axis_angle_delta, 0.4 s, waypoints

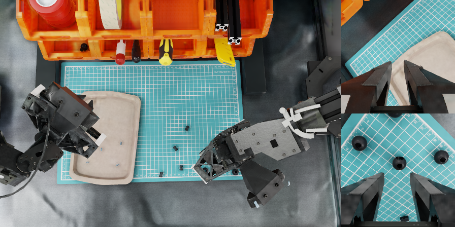R -130 -139 42, 0 0 -100, -64 77 0, 27. L -24 143 146, 66 -33 -67, -62 -75 -24, 10. Camera -176 -5 800, 18 -4 -98, -3 -100 3

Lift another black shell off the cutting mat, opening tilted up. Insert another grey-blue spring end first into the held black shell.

right position: 0.0 0.0 0.0; gripper: 2.8
left position: -6.1 -2.7 -4.9; rotation: 0.73 0.60 -0.35 28.2; gripper: 1.1
